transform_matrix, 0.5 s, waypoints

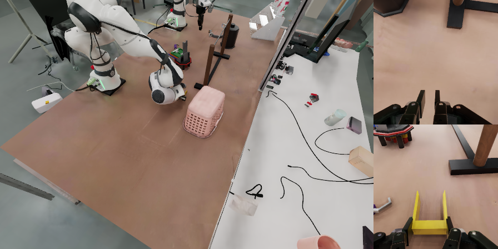R 487 -385 25, -3 77 -64, 100 3 0, 51. L 331 279 172, 12 -1 -99, 20 -98 3, 18. Camera 861 -1149 871, -22 54 -81, 89 44 6
right matrix: -0.017 1.000 -0.025 0.487 0.640 0.030 0.768 -0.385 0.769 -0.003 -0.640 0.025; gripper: 0.051
left matrix: 0.972 0.201 0.124 0.331 0.203 -0.979 -0.009 0.279 0.120 0.034 -0.992 0.172; gripper: 0.018

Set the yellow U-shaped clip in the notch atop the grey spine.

right matrix: -0.013 1.000 -0.023 0.488 0.639 0.026 0.769 -0.385 0.769 -0.005 -0.639 0.016; gripper: 0.070
left matrix: 0.972 0.202 0.123 0.332 0.204 -0.979 -0.008 0.279 0.119 0.033 -0.992 0.172
